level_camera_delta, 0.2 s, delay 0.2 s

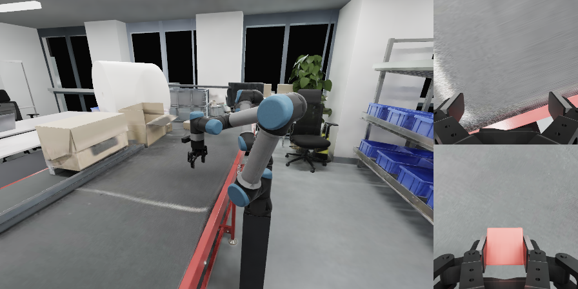R 199 551 2346, -12 86 49, 97 0 24, 34. L -107 509 1076, 0 100 1, 57 -1 82, 85. Camera 701, 0 34 94, 100 0 0

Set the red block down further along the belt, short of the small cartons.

R546573638500512500467 L500500500500500500501
